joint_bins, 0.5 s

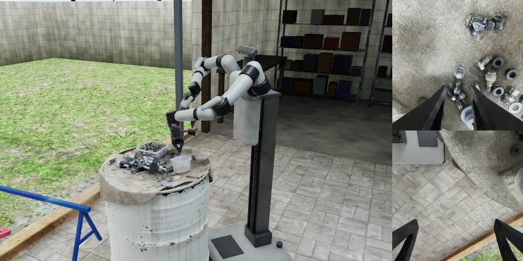R joints -55 73 -74 -142 -6 57 -59, 308 -170 124, 0 1 -100, 100 3 0, 89. L joints -53 12 -66 -72 -37 -54 -78, 386 -27 48, -16 4 -99, 23 97 0, 29. Camera 896 1711 823, -31 -89 -34, -94 33 0

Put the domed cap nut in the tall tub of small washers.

128 128 128 128 128 128 128 253 134 129 128 128 119 128 133 84
